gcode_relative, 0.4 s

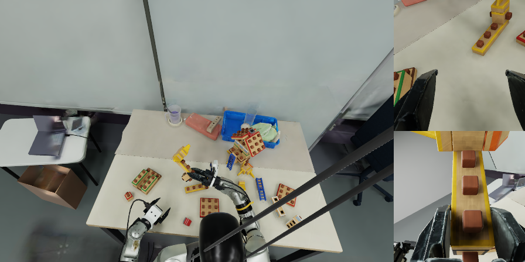R 332 90 241, 29 95 14, 87 -20 -46, 31. L 220 206 142, 81 -48 -34, -57 -78 -27, 56. Camera -103 78 1016, 66 -1 -75, 2 -100 3

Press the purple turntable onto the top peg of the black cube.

T1 G91 G1 X0.4 Y-0.1 Z0.3 A0.1 B-0.1 C-0.1 S0.0
T2 G91 G1 X-19.6 Y23.0 Z-28.7 A0.6 B9.6 C3.1 S55.1
